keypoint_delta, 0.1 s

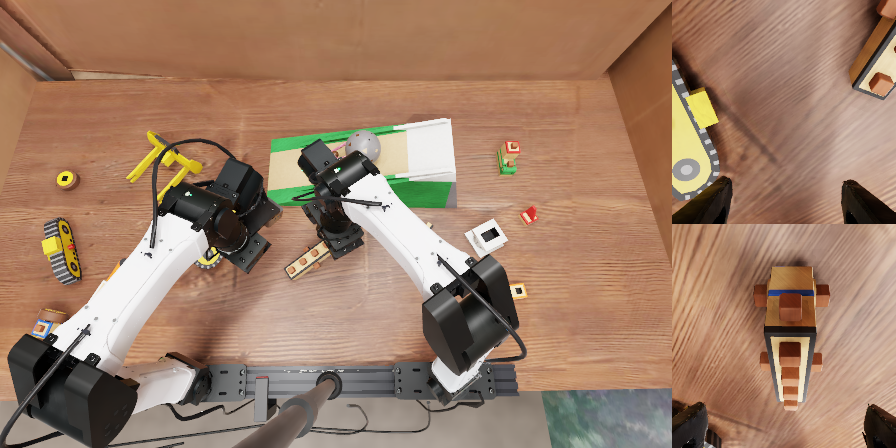R -20 727 224, -20 97 -9, 53 3 -85, 70. L -175 714 193, 4 100 4, 80 0 -60, 52. Camera 850, 0 95 33, 100 0 0

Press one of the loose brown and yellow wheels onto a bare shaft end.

R493516498509505499513497490 L499497499504500500497499505
